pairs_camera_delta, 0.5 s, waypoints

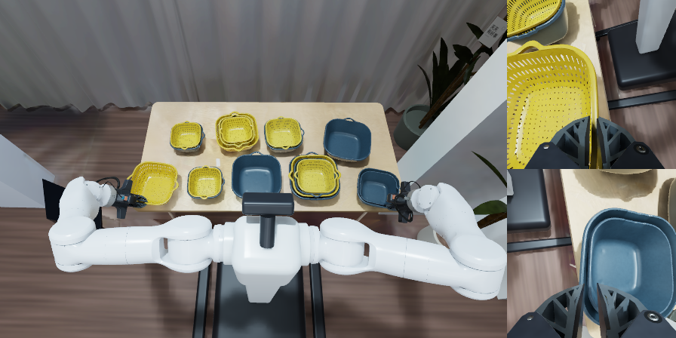R 537 136 1192, -20 16 97, 18 -96 20, 12. L -448 139 1239, 54 23 81, -13 97 -19, 6. Camera 1240, 0 -46 -89

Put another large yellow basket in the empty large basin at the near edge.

R: position x=+0 y=+0 z=+0 grip=+1 | L: position x=+0 y=-14 z=-30 rotation rx=+0.0 ry=+0.3 rz=+0.5 grip=-6
